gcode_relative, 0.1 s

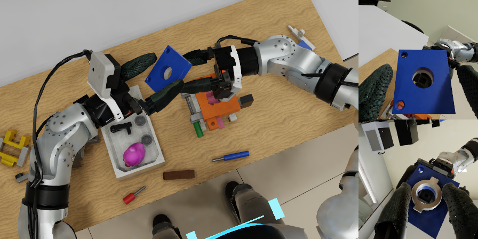R 331 -21 245, 18 98 -4, -97 19 17, 35. L 337 2 272, 22 -97 -8, -87 -24 43, 73. Camera 85 78 951, 24 -10 -97, -38 -92 0

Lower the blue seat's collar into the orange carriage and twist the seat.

T1 G91 G1 X0.0 Y0.0 Z0.0 A0.0 B0.0 C0.0 S0.0
T2 G91 G1 X0.0 Y0.0 Z0.0 A0.0 B0.0 C0.0 S73.6
